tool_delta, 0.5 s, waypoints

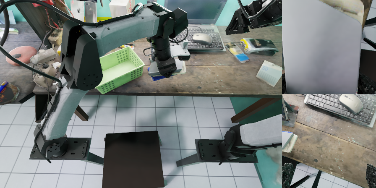R 326 273 413, -16 87 47, 95 0 32, 94. L 106 458 396, 25 97 4, 18 -1 -98, 69. Camera 548, 0 86 51, 100 0 0

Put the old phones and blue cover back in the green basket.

R500500500500500500501 L455480438503502491489
